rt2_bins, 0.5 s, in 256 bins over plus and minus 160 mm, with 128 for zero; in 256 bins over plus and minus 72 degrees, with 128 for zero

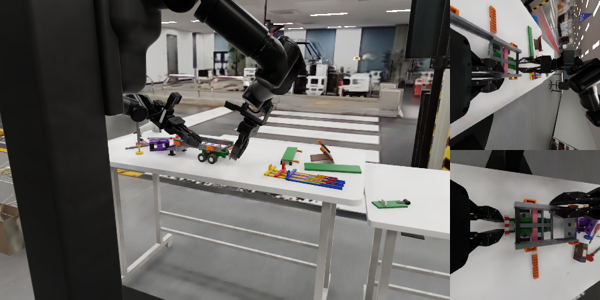R 452 -183 34, 6 41 -91, 99 -13 0, 20. L 420 -23 80, -11 -88 -47, -99 12 0, 13. Camera -728 -628 412, 89 37 -27, 39 -92 0

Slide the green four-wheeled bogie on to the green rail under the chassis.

0 128 126 129 128 128 128 206 128 127 129 128 128 128 173
